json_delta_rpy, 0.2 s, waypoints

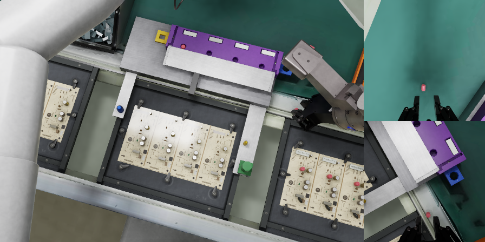R 397 -113 39, 17 31 -93, 87 -49 -1, 19. L 608 124 59, 14 -15 -98, -87 -50 -4, 24. Camera 141 45 854, 20 8 -98, 27 -96 -2

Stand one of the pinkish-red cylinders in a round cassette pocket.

{"right": {"position": {"x": 2.0, "y": -2.6, "z": 0.7}, "rotation": {"roll": -0.3, "pitch": -0.3, "yaw": -0.1}}, "left": {"position": {"x": 2.7, "y": -0.8, "z": -11.4}, "rotation": {"roll": 1.5, "pitch": -0.5, "yaw": -1.0}, "grip": 0.33}}
